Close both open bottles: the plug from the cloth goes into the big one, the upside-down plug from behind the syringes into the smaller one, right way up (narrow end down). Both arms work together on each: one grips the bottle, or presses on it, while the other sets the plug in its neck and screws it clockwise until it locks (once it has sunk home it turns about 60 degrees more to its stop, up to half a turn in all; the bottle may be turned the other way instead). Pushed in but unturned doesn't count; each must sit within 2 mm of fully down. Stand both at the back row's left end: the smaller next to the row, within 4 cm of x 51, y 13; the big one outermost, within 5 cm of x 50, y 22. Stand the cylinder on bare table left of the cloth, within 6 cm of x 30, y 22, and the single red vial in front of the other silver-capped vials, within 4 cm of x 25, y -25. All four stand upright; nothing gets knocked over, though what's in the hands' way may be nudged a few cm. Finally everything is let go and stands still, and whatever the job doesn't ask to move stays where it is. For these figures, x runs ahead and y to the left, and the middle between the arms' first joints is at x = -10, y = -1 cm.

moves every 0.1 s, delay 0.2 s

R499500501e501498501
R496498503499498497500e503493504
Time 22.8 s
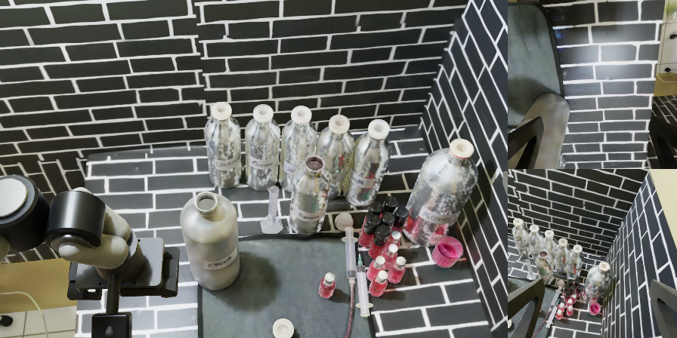C556 R569601319490540591596480520089e596592197 L460679319499600498400499497089e403620258

R492496506498495495500e505485510
R488495508496493492500e507477514
R486493511496493490500e506471518
R482489513496492487500e504464522
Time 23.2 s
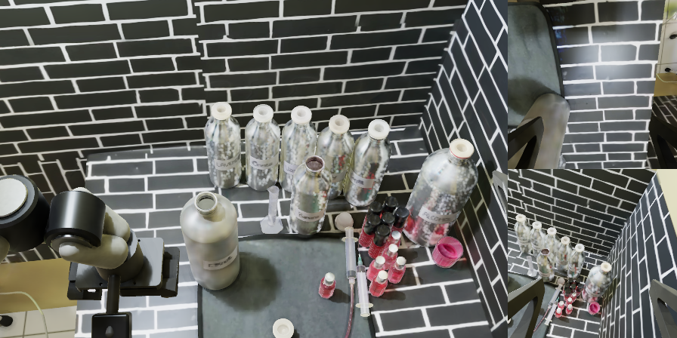C556 R566601321488544589593475525089e597587200 L460679319499600498400499497089e403620258

R479488514495490485500e501460525
R476488514495490484500e496457526
R475494514493491484500e490456527
R472491513494491483500e483455526
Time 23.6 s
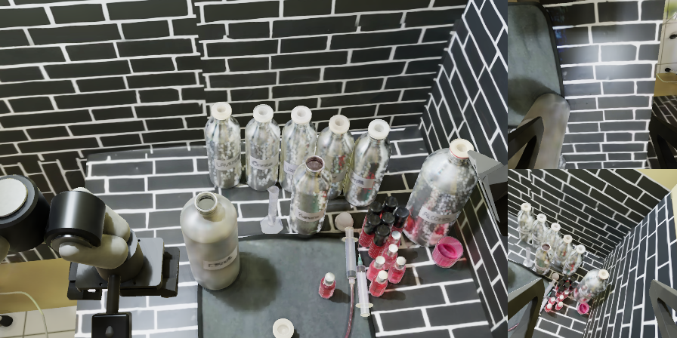C556 R558596326486550585583459537089e597572209 L460679319499600498400499497089e403620258

R468486512496491482500e477455524
R468490510495492483500e473459523
R469492509496493483500e471463521
R470493508497494485500e470468518
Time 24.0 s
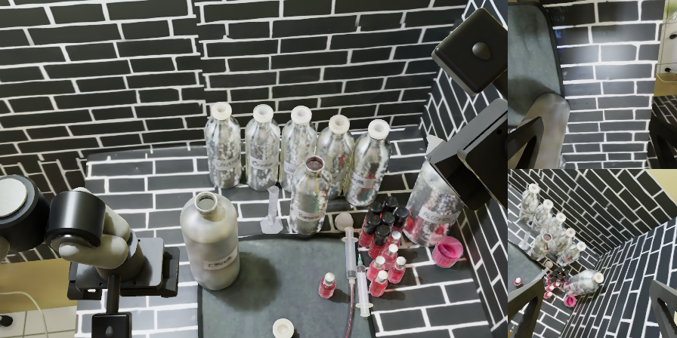C556 R547593331489559580568446550089e590556219 L460679319499600498400499497089e403620258

R472495506497495487500e471474515
R477496504497496489500e474480511
R482497502498497491500e479486507
R488498501499498495500e487492504
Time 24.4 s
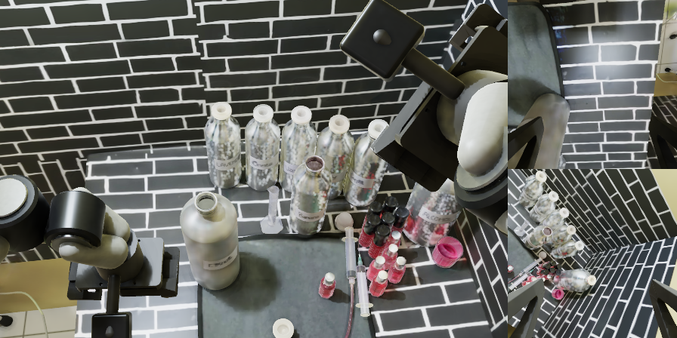C556 R537591334495564577554437556089e580546225 L460679319499600498400499497089e403620258

R494498500e494497501
R498498499
R499498499
R499499499
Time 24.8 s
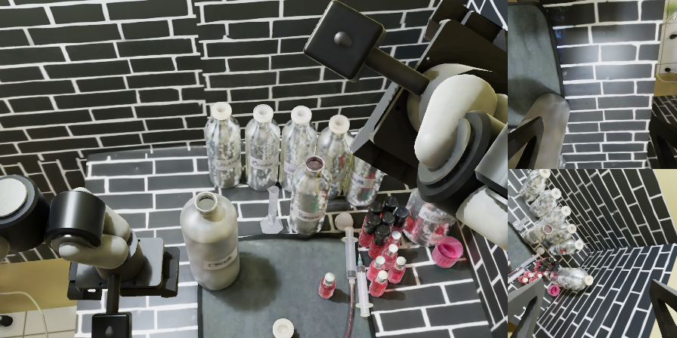C556 R535591334497564576550435557089e576543226 L460679319499600498400499497089e403620258

hold
R498499499
hold
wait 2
R500504501499499499466 L499500500499498498500
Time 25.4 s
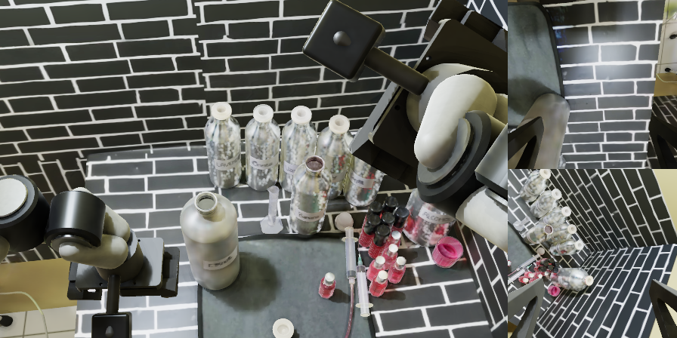C556 R535591334496564576550435557089e576543226 L460679319499600498400499497089e403620258

R500508501498497498466 L498500501499496496500
R499518502497494497479 L496500501497492493500
R499526503496492496500e516505517 L494501501495489490500e494472498
R500539503494489494500e519506522 L492501501494485487500e493465497
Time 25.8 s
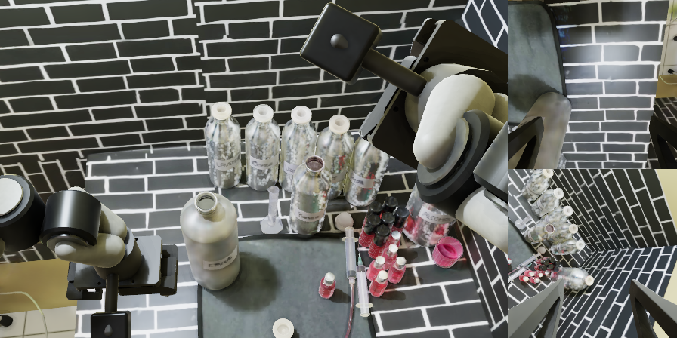C556 R534592335495565576547434559052e577543228 L460679319505600497400504493089e402617258

R500545503492487494500 L488498503494483487500
R500550503491485494500 L488499504493482486500
R498550503491484493500 L489502500492483485500
R497552502491484492500 L489501502493482485500
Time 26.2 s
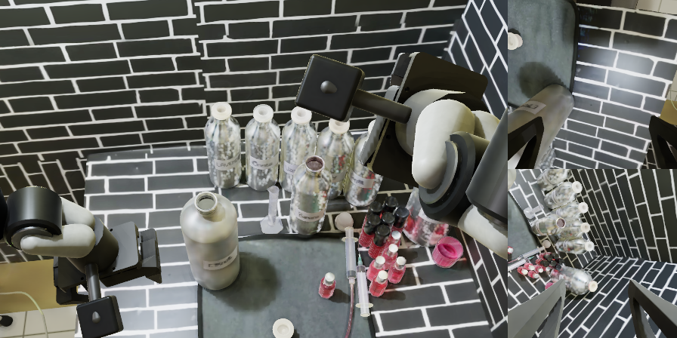C556 R534608337489572569529436571053e580544236 L457678320527596492407523471089e400606256

R496553502491483492500e505504534 L489499503493482485500
R497552502490483493500e506506537 L493500504493482485500
R497553502490484493500 L497502502493483484500
R497551501491484492500 L503503502493483484500
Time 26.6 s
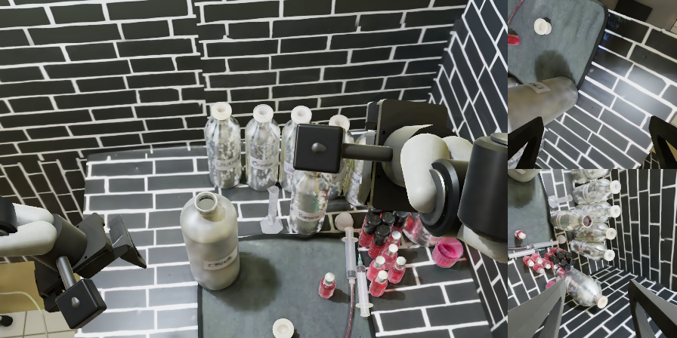C556 R532628337482581555504444583053e581545247 L454678322549587494424538447089e400599256

R496552498491484492500 L505503503493482484500
R494551494491484493500e501514539 L508502504493482484500
R493550492491484492500e502517539 L507503505493482484500
R491550489490484493500 L509503506493482484500
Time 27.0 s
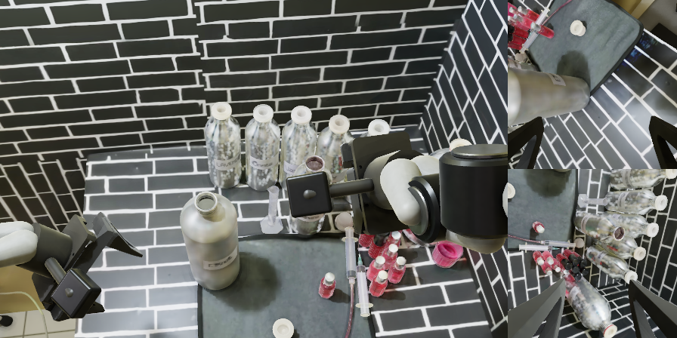C556 R531647338482589543479454586053e579548262 L456678323568573500449548428089e400599255

R489547488491483493500 L509504506493482484500
R488548484491483493500 L509503505493482484500
R490550482491483492500 L508503506493482484500
R489549482491483492500e493527536 L508503506493482484500
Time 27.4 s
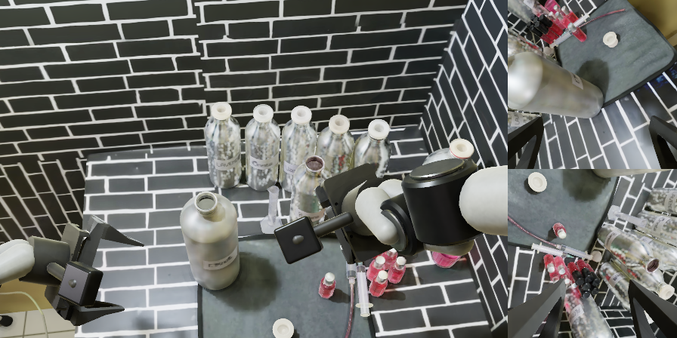C556 R528664334483594528456467583053e577554276 L460679326581557512479549415089e400602254

R488548482491483492500e494530534 L508504506493482484500
R485546482491484493500 L508504506493482484500
R482542483491484493500 L509503506493481483500
R478537482492484493500 L509503506493482483500
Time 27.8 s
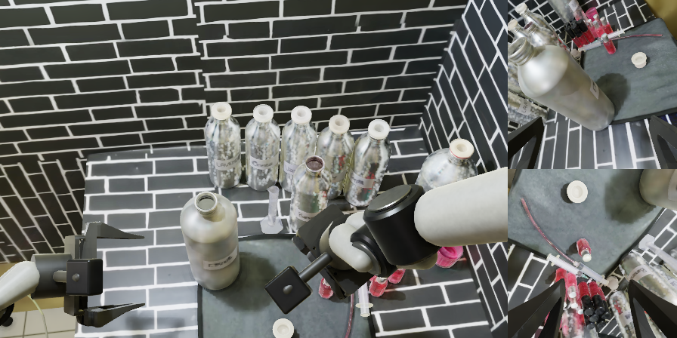C556 R524683327490598514435483574053e571564289 L463679328587539529511542410089e400607253

R476535481492484494500 L509504505493482484500
R478531484493487495500e487529521 L510502505493482483500
R480528486494490496500e492529517 L510502505493482483500
R485525490497494498500 L510503505493482483500
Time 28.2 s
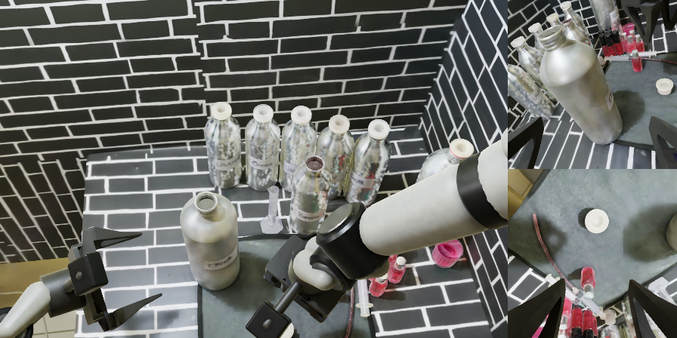C556 R516696321498600503420497560053e564573298 L466680331585523548541528413089e400614250

R491524494498496499500 L510503505493483483500
R495520497 L509503504494485485500
R498518498 L507502504495486488500
R499513497e506516503 L505501502496490491500
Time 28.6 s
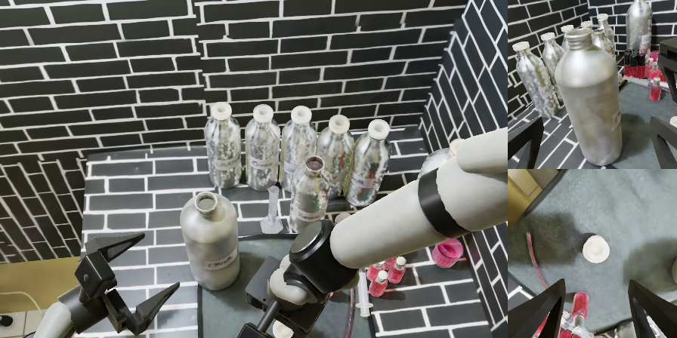C556 R512704319500600499417500556053e561582303 L469681333575510565564510424089e402621247

R500510498e508514502 L504501501497493493500
R500505498 L502501501498496496500
R501502499
hold
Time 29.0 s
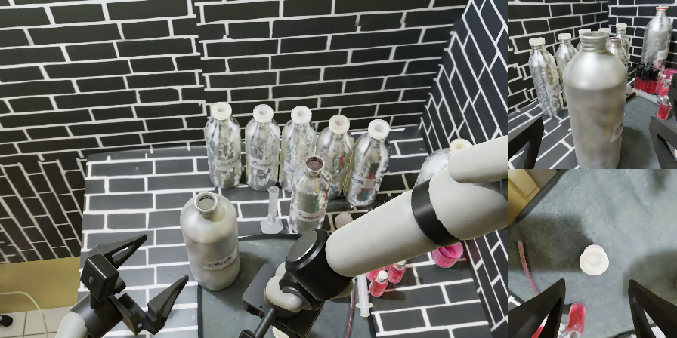C556 R512708318500600499416501555053e561586304 L470681334569505572572502431089e403625246

hold
hold
R501504500 L502501501
R502507501 L503502503
R503512502 L507502507
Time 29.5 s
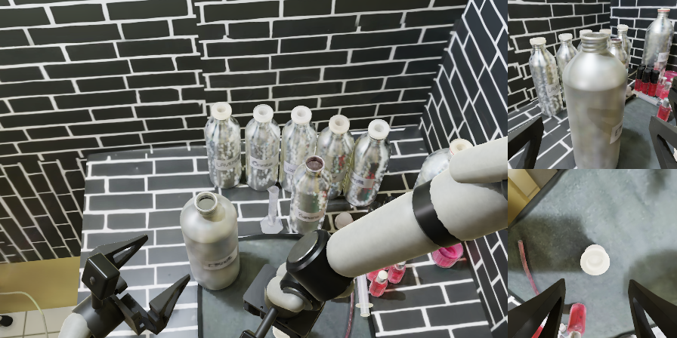C556 R512709318500600499416500554053e562587304 L470681334569506572572501431089e403626245

R503516503 L509503509
R502520502 L513502513
R501522500e504523502 L515503515
R501520498e506522501 L515503516
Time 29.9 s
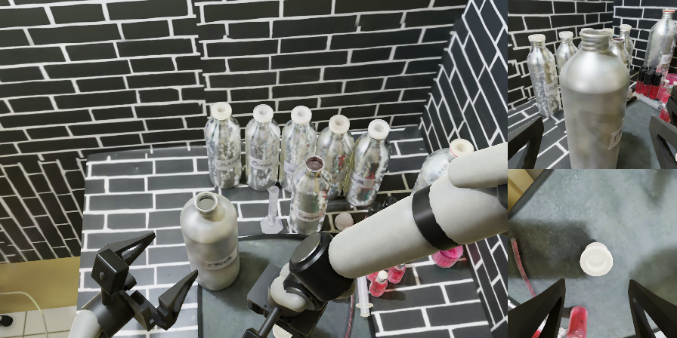C556 R513714321500600500417500556053e562592305 L474683337568506573573498432089e405631245

R499516497 L515502515
R501510499 L512500513
R500506500 L509500510
R499503500 L505501507
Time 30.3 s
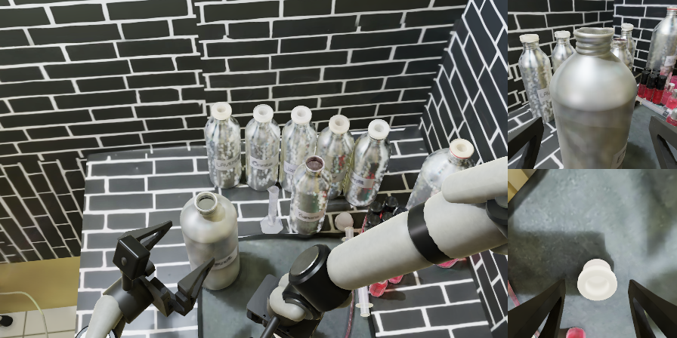C556 R513720319500600499417500555053e563598305 L480684343568505573574498432089e409638245

R500503500 L504501504
R500502501501500500467e505505499 L502501502
R499501501501500500467e505505499
R499500500500500500480
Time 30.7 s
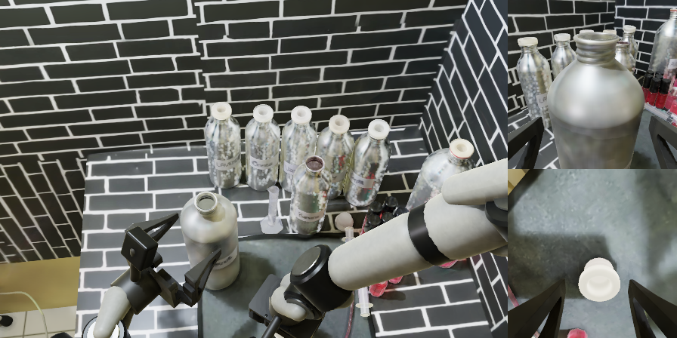C556 R513721320500600500416500555041e563599305 L481683345568504574574499432089e410640245

R502501498500500500488
R500501498500500500488
R500500499500500500488
hold
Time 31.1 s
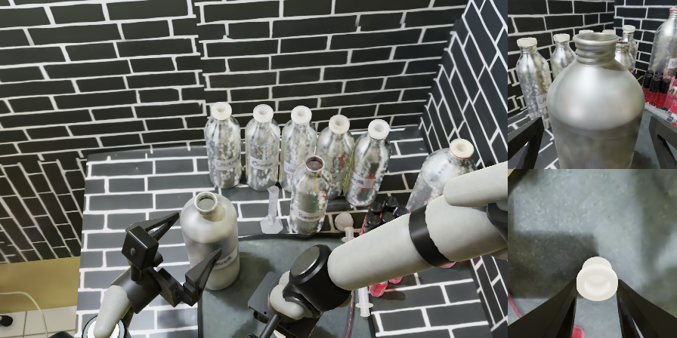C556 R513721321500600500417500555033e564600305 L481684345568505573573499432089e410640246

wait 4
R500495499 L501500500
R500491500 L502500501
R500480500500498500490 L503500503
R502470504500496500490 L504500505
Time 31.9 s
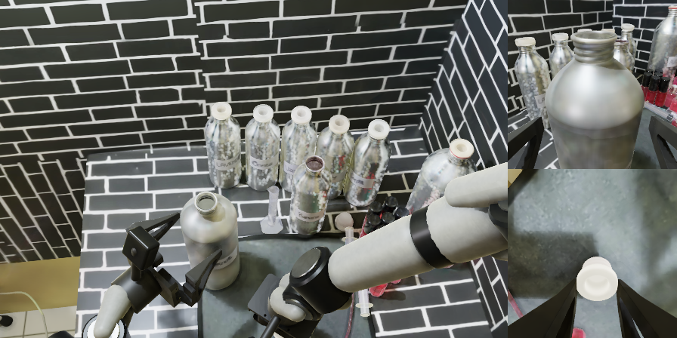C556 R513720319500600500416500555033e565598305 L481684345569505573573500431089e410641246

R500460505500491500490 L506500507
R499455506500486500490 L507500508
R494452511501481500490 L508499509
R492453515502478500490 L508499509
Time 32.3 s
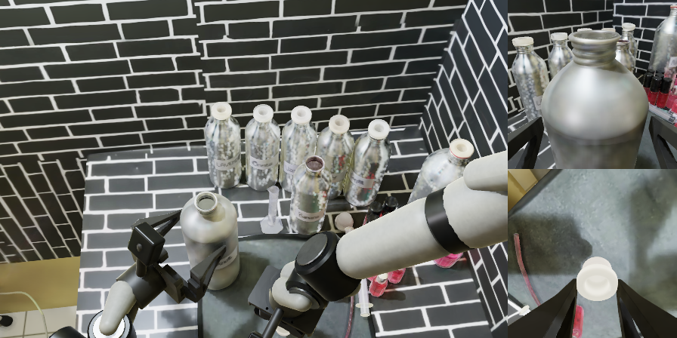C556 R513707319500600498410500545033e565587303 L483684348568505573573500431089e412643247

R488454518502476500490 L507499507
R486455519501475499490 L506499506
R486456521501475499490 L504500504499500500485
R487456525502476499490 L503500503499500500485
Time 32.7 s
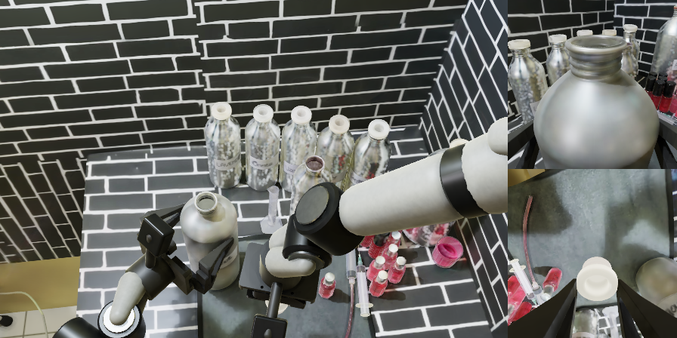C556 R508689323499600497401499512033e564574299 L486684351568505573573500431089e414645248

R485457521501476499490 L501500501500500500488
R484457520501475500490 L501500501500500499489
R484459521501475500490 L500500500500500499489
R482460521501476500490
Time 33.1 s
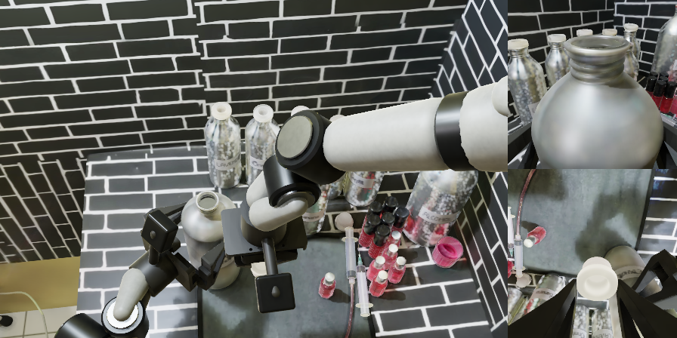C556 R503672331500600498403499478033e559568298 L487684351569506573573500431086e414646249

R477468521500476500490
R473474522500475500490
R470487521500477500490
R469497518499479499490
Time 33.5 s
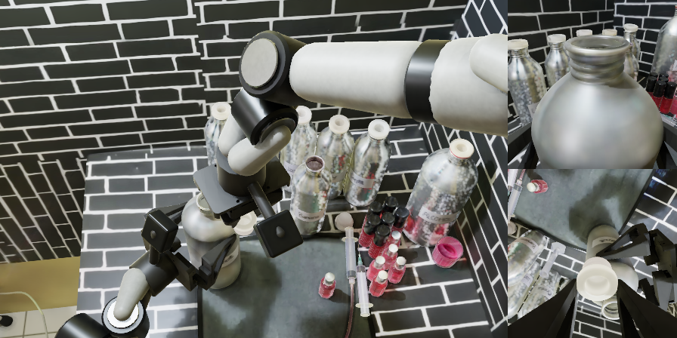C556 R495658341500600500416500446033e551569300 L487684351569506573573500431086e415646249

R474506512498484500490
R478509507498488500490
R489511501498494500490e484513504
R494510500e489504500
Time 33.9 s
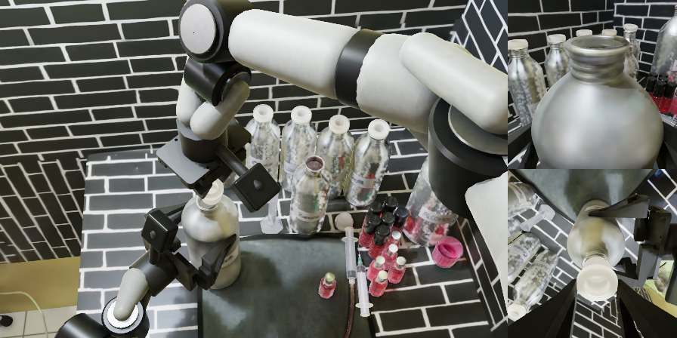C556 R485658348500600501431501427033e542577305 L487684351569506572573500431086e415646249

R498506500
R498502502
hold
hold
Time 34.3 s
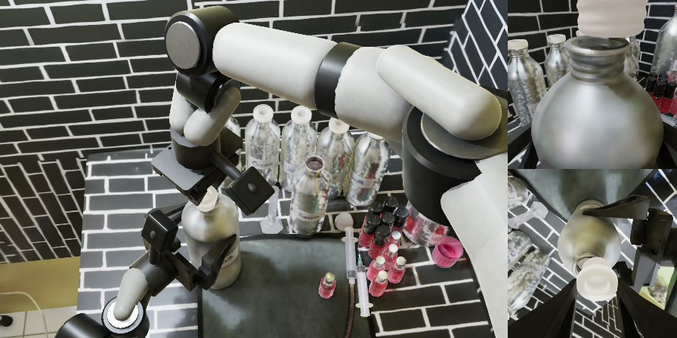C556 R484661348500600499432499426033e539580306 L487684351569506572573500431086e415646249

hold
hold
hold
hold
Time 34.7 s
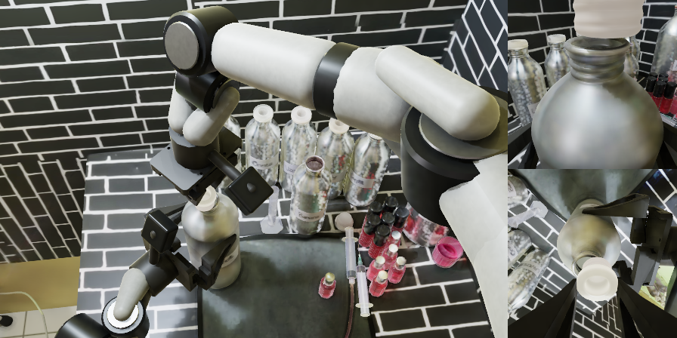C556 R484661348500600499432499426033e538580306 L487684351569505572573500431086e415646249

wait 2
R501500503
R502500505
R502500505
R501501502
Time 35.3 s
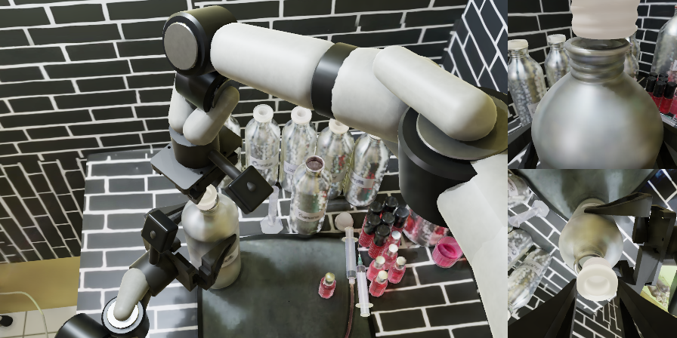C556 R484661350500600501432500427033e538580306 L487684351569505572573500431086e415646249

R501503502
R501505500e493500499
R500506499e492499498
R499504500
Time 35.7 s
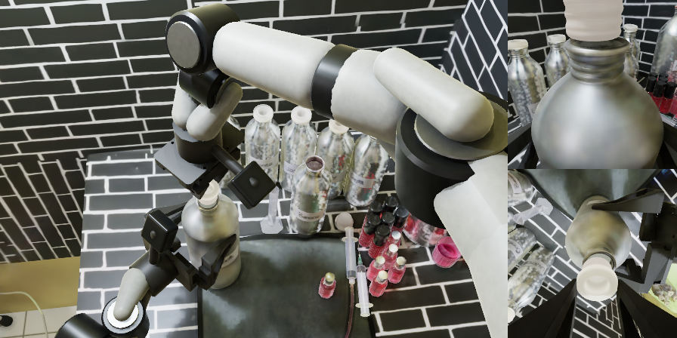C556 R485663350499600499432498427033e538581306 L487684351569505572573500431086e415646249

R499503501
R500505500
R500505500
R500507500
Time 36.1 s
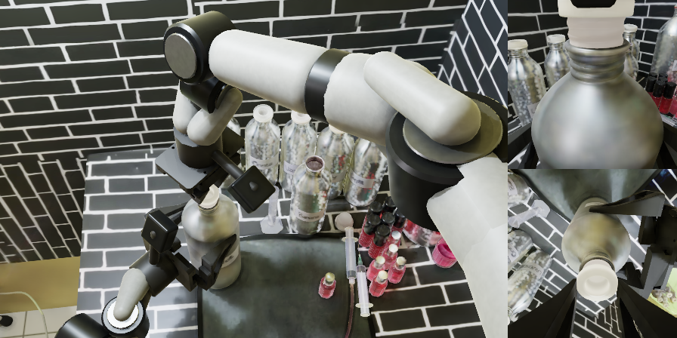C556 R484664350500600499432499426033e536581306 L487684351569505572572499431086e415646249

R500507501e494501499
R500506500e493499498
R500500500500500500490
hold
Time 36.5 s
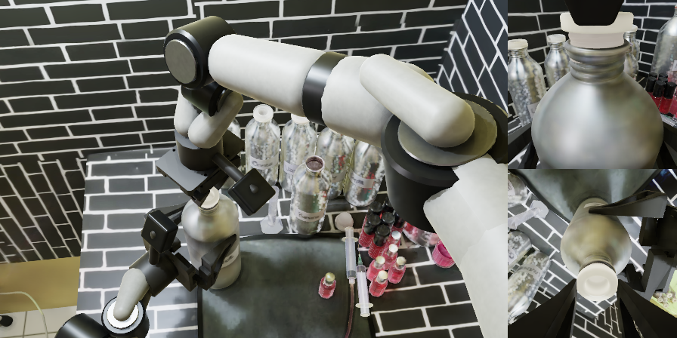C556 R484665350499600499432499426033e536581306 L487685351569505572573499431086e415646249

hold
hold
R501501501500512500490
R501502501500524500490
R501503501501529499490
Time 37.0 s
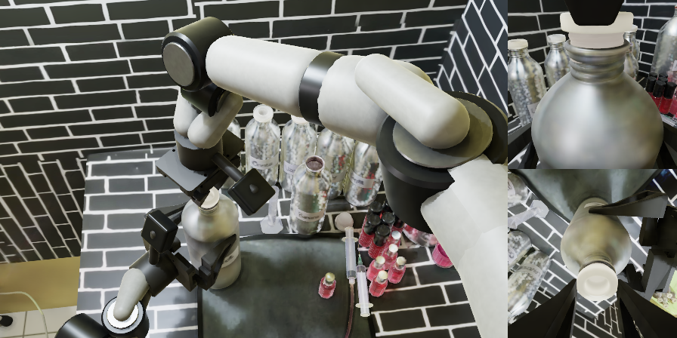C556 R484665350499600499428498431033e535580305 L487685351569505572573499431085e415646249

R501504501501529499490
R502504502500529500490
R502503502500529500490
R503502502501530499490
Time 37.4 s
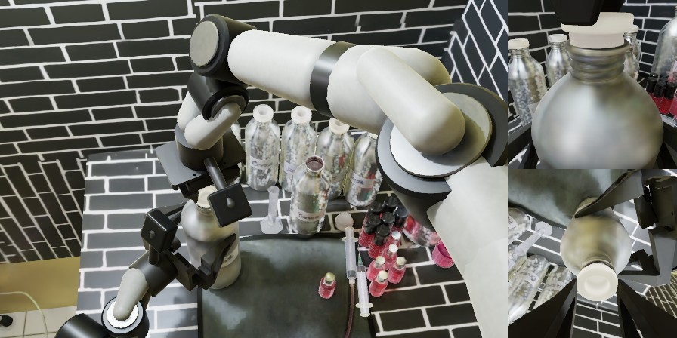C556 R484666351498600499406498466033e536575302 L486685351568505573573499432085e415646249

R503502502501530499490
R504502502501530499490
R504502501500530500490
R504502502500529500490
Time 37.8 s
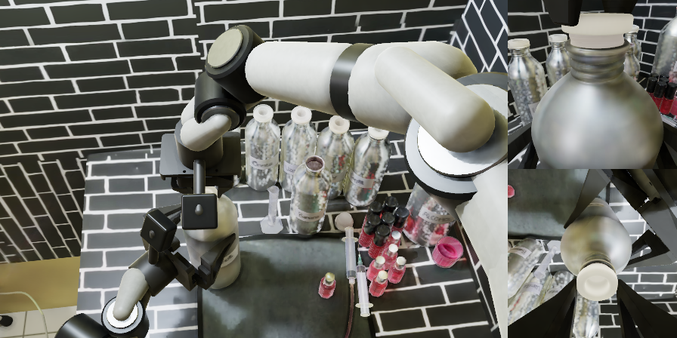C556 R484666351499600500400499507033e539571301 L486685352568505573573499432085e415646249

R503502501500529500490
R503502500500530500490e498491494
R504503500500518500490e500496497 Le500499500
R504504499500516499490
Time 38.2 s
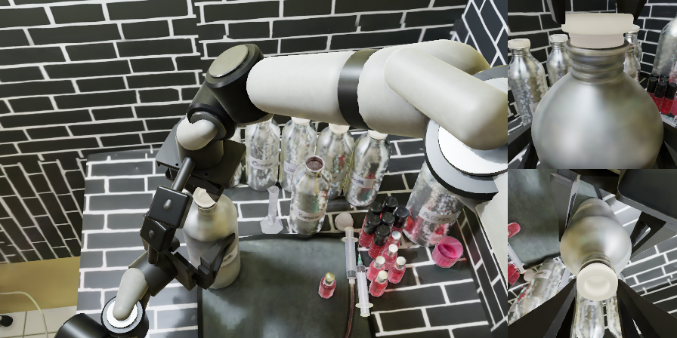C556 R484666351499600499412499547033e541568299 L486685352568505573573499432085e415646249

R503504500501524499490
R502504499500529499490
R503503500500517499490e503502502 L502499499e500500500
R503504498500516499490
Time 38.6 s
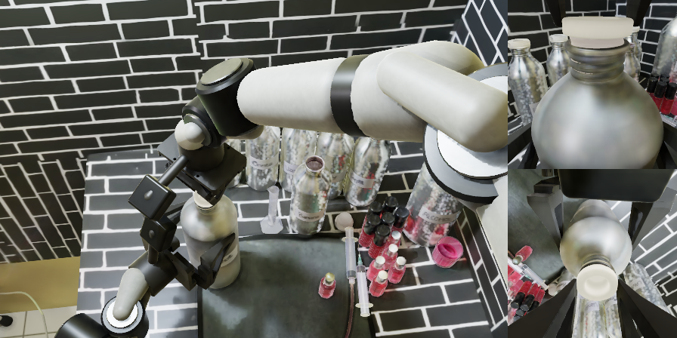C556 R485666351499600500431500572033e540567298 L486685352568505573573499432085e415646249

R502505500500524501490
R502505500500529500490
R502506498499529500490
R502507498500529500490
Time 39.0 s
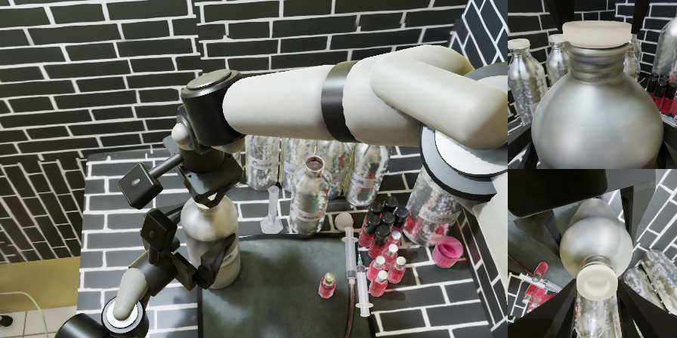C556 R485667351500600500456500590033e539568299 L486685352568505573573499432085e415646249

R502507498500529500490
R502507499500529499490
R502507499499529500490
R502506498499528500490
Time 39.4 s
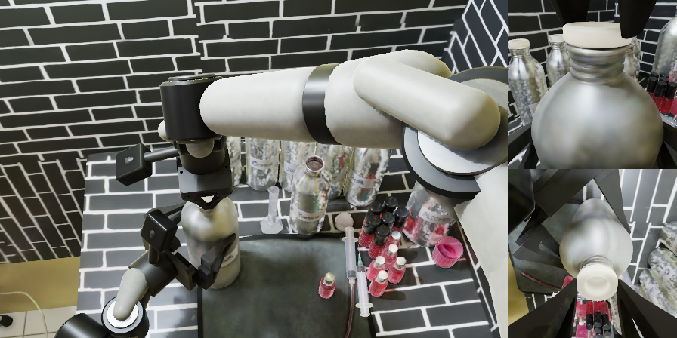C556 R485667350500600500497500600033e537571301 L486685352568505573573499432085e415646249

R502505499500528500490
R501506499500529500490
R502506499499529500490
R501506499499529501490
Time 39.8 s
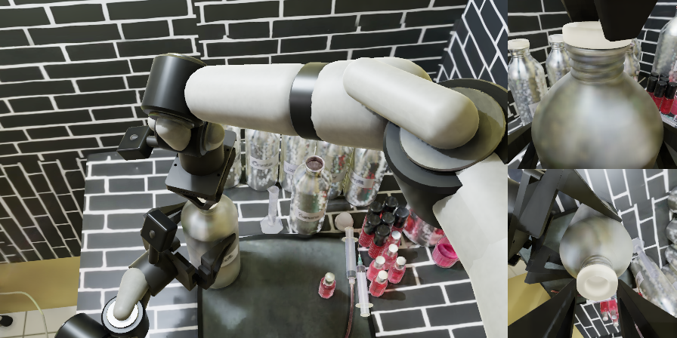C556 R485667350501600501537499593033e535577303 L486685352568505573573499432085e415646249

R501504499499529500490
R502504500500517500490e492499497
R500500500500500500490
R500500500500500500490
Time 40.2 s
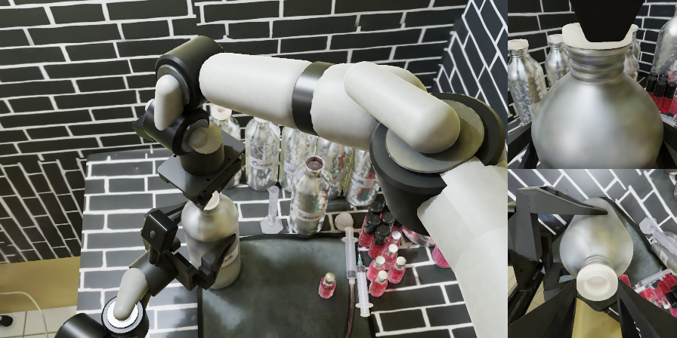C556 R485667350501600500568500574033e534580305 L487685351569506572573500431085e415646249

R500500500
hold
hold
hold
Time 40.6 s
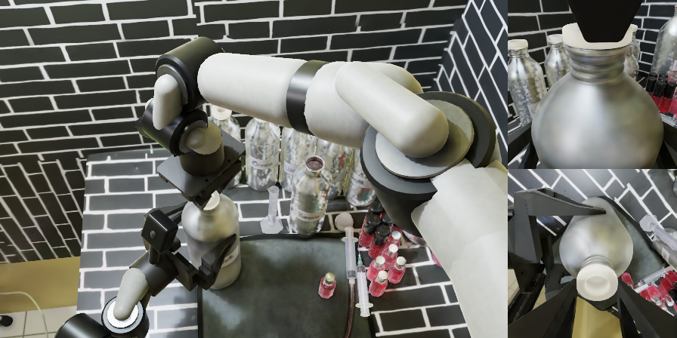C556 R485667350501600500568499574033e532579304 L487684351569506572572500431085e415646249

R500501500500500500514
R500501500500500500512
R500500500500500500510
R498498500
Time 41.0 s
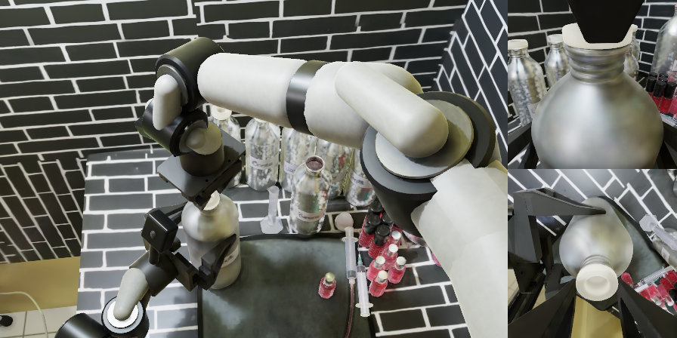C556 R486667350502600500567499574043e532579304 L487684351569506572573500431085e415646249

R498499500
hold
R499499500
R499497500
R499491500500498500500
R499486500499497500500e489485491
R504480500499495498500e491480489 L498498501500499501490
R505485502501496497500e498490495 L498498501e499499500
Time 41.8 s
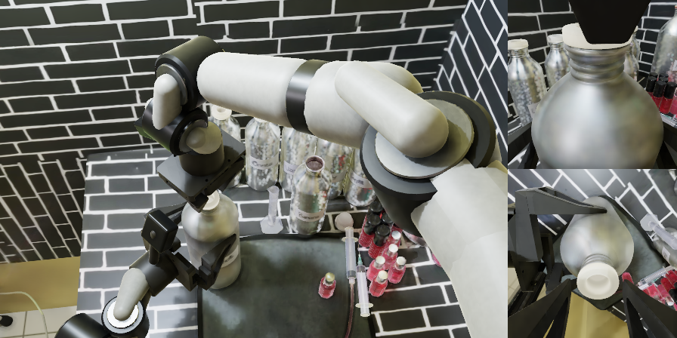C556 R485665349500600497567502575043e532578303 L487684351569506572573499431085e415646249

R505485499500496498500 L498496502500499500490
R516488495499494498500 L494493506500496500490
R527489493498492497500 L489488511500494500490
R535494493499492497509 L478486522501492500490
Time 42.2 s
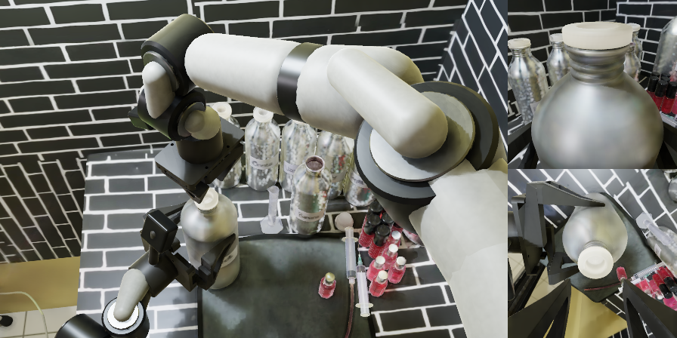C556 R487660349504600498561500579043e533573301 L486684351566507574575499433085e414645248

R540501491499493497509e527484493 L471484531502490500490
R544506490499493497505e528485492 L463485542503489500490
R545505491499493497500 L461487548503489500490
R541507491499493497500 L460487551503490499490
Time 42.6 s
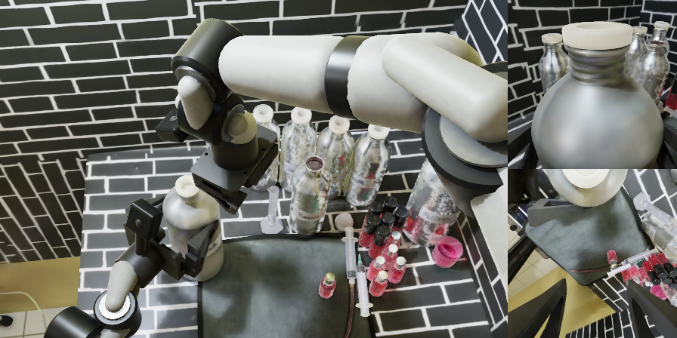C556 R502660345508600496551499586051e543568300 L475684360556510582583498444085e414645250

R541511491499493497500 L461487550503491499490
R535521491498492497500 L461486550504491499490
R530529492498492498500 L461487550504490499490
R522542493498492498500 L467488546503491499490
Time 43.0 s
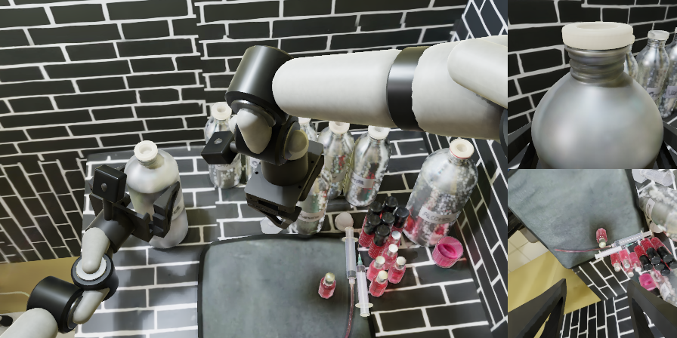C556 R517664342513599496542498591051e552566298 L457685377542510590590499457085e418648257

R518552491497492497500 L471490541503493499490
R515557493497492497500 L480494531503496499490
R510558494498491498500 L485496525503498499490
R509551496499493498500 L493499516
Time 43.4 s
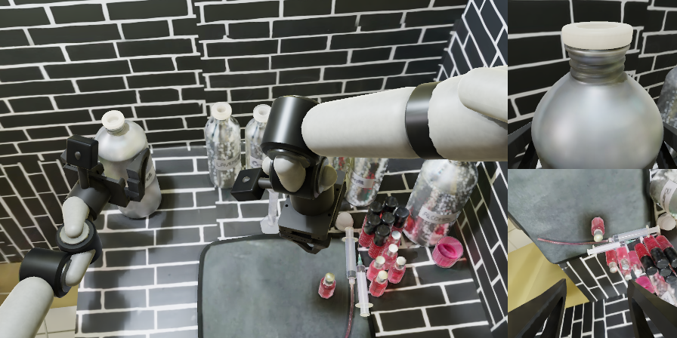C556 R525682339517598494532500595051e555574301 L444685392532508595595498468086e423650265

R508545495499494498500 L496501510
R504531497499495499500 L499502506
R503521498499496499500 L499503504
R502510499 L500502502
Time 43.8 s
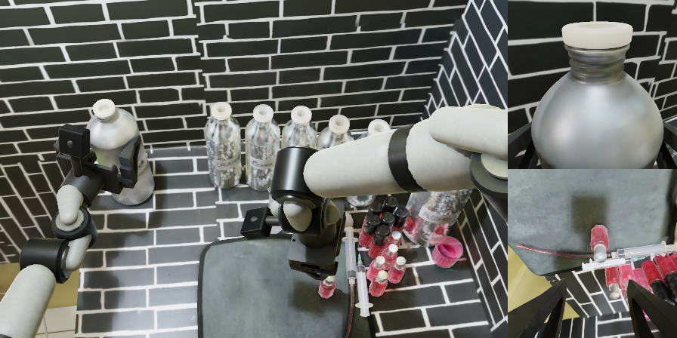C556 R529700337519598494524501597051e554584305 L442685396531505595595498469086e427651269

R500504500
R500501500
hold
hold
